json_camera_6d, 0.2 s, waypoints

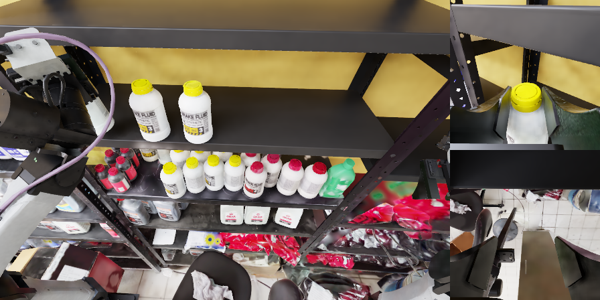R 587 127 574, 1 26 96, 100 4 -2, 87. L -350 -161 436, -50 -81 30, 86 -42 29, 46. Camera 703, 0 -68 -74
{"right": {"position": [0.587, 0.127, 0.574], "rotation": [0.041, -0.964, 0.263, 0.999, 0.037, -0.022], "gripper": 0.087}, "left": {"position": [-0.350, -0.161, 0.436], "rotation": [0.109, -0.404, -0.908, 0.860, -0.419, 0.290], "gripper": 0.046}}

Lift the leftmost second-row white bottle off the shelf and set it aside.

{"right": {"position": [0.587, 0.127, 0.573], "rotation": [0.042, -0.964, 0.263, 0.999, 0.037, -0.022], "gripper": 0.087}, "left": {"position": [-0.324, -0.164, 0.461], "rotation": [0.163, -0.400, -0.902, 0.904, -0.306, 0.298], "gripper": 0.001}}
